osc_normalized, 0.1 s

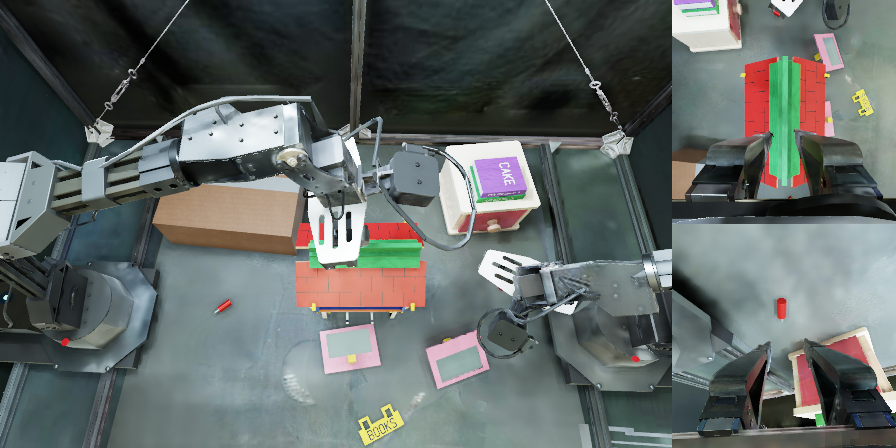R 87 -298 69, 34 -14 -93, 43 90 2, 30. L 63 -4 294, 1 -31 -95, -100 -4 0, 19. Camera -154 8 792, 42 3 -91, 3 -100 -1

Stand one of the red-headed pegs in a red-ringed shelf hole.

[-0.001, -0.002, -0.013, 0.000, 0.000, 0.000, -0.01, 0.001, 0.001, -0.009, 0.001, 0.003, -0.005, 0.31]
